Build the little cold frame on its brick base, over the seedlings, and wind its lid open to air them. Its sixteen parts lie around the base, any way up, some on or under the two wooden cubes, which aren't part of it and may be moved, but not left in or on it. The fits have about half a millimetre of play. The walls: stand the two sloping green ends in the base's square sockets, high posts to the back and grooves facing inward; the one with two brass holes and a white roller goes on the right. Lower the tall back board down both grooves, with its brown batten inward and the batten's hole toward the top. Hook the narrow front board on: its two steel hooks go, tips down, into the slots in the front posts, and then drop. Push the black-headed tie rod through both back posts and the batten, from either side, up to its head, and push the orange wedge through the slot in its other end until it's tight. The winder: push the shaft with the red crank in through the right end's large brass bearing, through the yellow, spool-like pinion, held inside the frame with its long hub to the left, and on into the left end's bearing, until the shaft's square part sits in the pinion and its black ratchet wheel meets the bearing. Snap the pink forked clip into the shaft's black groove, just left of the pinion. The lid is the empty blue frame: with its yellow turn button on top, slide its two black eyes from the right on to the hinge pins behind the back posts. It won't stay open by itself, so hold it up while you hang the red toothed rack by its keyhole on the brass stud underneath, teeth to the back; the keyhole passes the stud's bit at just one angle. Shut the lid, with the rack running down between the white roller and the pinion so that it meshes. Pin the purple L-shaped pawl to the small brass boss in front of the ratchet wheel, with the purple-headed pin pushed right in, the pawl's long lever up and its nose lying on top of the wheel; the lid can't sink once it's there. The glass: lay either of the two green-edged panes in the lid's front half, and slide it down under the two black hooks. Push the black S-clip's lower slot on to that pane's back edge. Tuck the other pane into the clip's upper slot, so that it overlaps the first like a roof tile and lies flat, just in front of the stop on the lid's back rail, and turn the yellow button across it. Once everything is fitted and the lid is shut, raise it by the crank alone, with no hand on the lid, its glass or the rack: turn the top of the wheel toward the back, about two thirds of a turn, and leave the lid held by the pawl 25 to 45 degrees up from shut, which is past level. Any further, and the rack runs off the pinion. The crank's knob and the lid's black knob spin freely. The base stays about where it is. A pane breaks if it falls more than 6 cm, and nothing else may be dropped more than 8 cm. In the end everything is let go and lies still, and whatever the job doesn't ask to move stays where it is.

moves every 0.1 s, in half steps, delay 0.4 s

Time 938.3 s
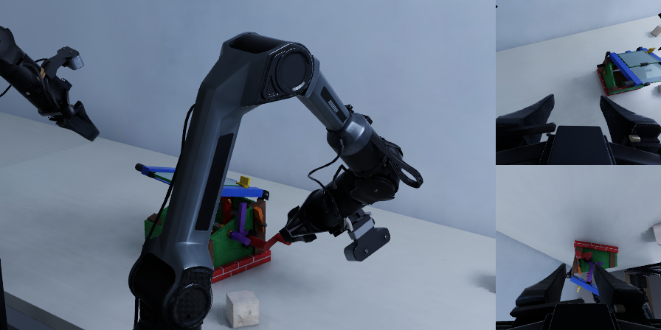C517 R520617541458566562428517433049 L426591596561573530546498411085

done
